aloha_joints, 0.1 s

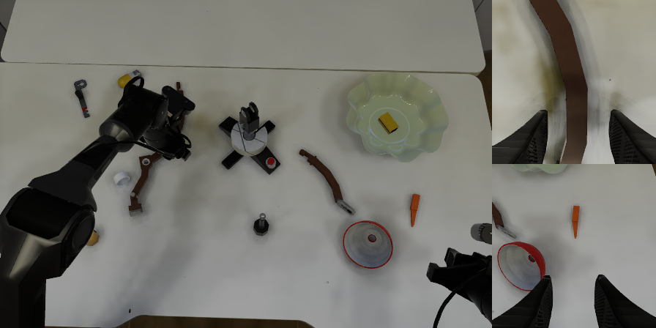R joints -7 55 -43 0 49 0, 241 -330 228, 57 -4 -82, -11 -99 -2, 27. L joints -16 135 -105 5 59 13, 472 191 24, 10 3 -99, -51 -86 -8, 41. Camera 106 -16 863, 38 3 -93, 9 -100 0
[-0.282, 2.348, -1.840, 0.084, 1.035, 0.223, 0.41, -0.114, 0.955, -0.742, 0.002, 0.855, 0.001, 0.27]

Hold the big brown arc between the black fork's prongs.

[-0.280, 2.344, -1.816, 0.086, 0.995, 0.222, 0.40, -0.114, 0.955, -0.742, 0.002, 0.855, 0.001, 0.28]
